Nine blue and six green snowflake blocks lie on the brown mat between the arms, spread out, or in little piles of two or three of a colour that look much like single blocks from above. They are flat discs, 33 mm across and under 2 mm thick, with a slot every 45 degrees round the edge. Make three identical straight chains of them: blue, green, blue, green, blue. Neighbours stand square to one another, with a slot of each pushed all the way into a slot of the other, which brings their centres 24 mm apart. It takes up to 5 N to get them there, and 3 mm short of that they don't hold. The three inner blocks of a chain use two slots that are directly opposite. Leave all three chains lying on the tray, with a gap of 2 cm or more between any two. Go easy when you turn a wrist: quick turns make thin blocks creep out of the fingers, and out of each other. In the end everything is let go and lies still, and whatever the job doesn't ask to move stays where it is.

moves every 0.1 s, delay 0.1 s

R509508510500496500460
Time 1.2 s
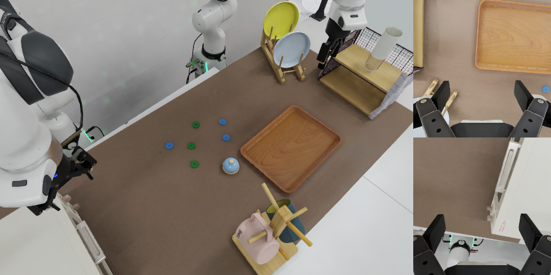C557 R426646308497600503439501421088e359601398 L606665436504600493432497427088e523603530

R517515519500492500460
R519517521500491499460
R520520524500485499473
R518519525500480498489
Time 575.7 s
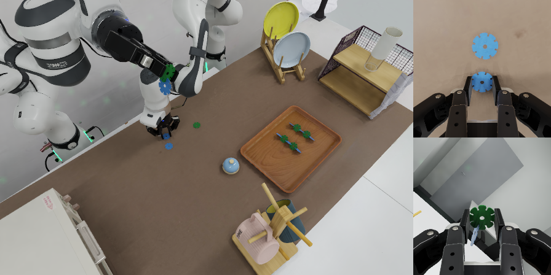C557 R486581335570495429449427455032e330603398 L457738410501600501407501464032e502613502

L498445499496503505469
L496440498493505509490
L498440497490508512490
L502443498489508513490
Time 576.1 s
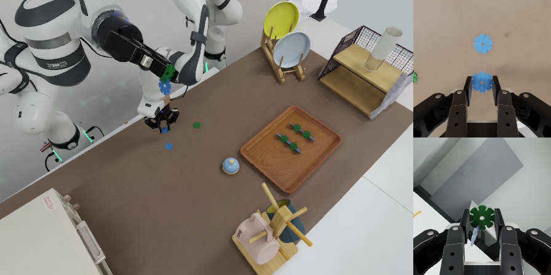C557 R486581335570495429449427455032e330603398 L456724409498600497406497466032e502609510

L505445496488509513490
L507447494487508513490
L508447492486508512490
L508448490485508512490
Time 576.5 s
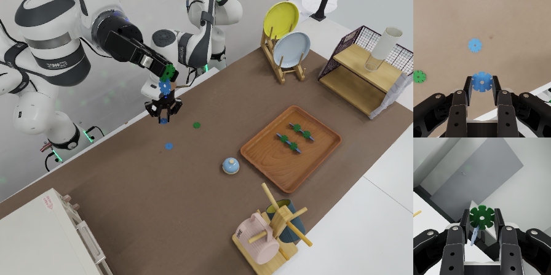C557 R486581335570495429449427455032e330603398 L458708408485598488405482474032e504604522

L510448488484508512490
L512449486484508511490
L514449485484508511490
L515449483484508511490
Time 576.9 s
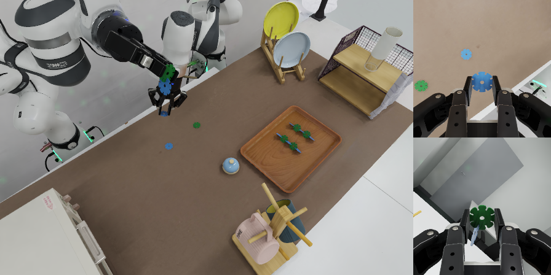C557 R486581335570495429449427455032e330603398 L461693405472593477406469485032e504602532

L516450482484507510490
L516450481483507510490
L516450480483506510490
L516449479483507510490
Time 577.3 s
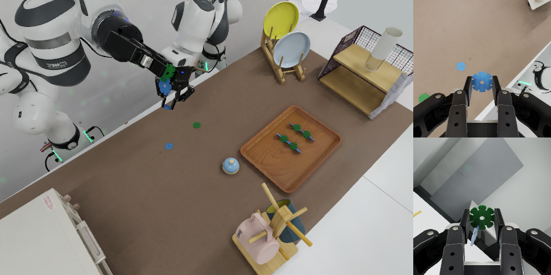C557 R486581335570495429449427455032e330603398 L467679401461586466409458497032e505601538

L515448478482506510490
L514447476482506510490
L513447476482506509490
L513447477483507509490
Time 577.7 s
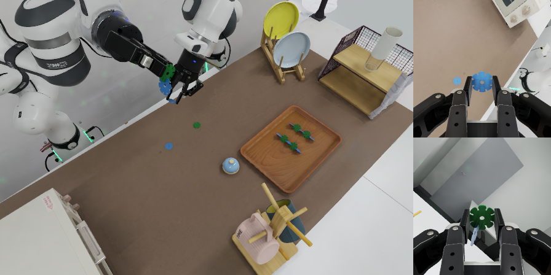C557 R486581335570495429449427455032e330603398 L473666396451575456414450509032e507601542

L512446478483507509490
L512445478482507510490
L513445477482506509490
L513446477482506509490
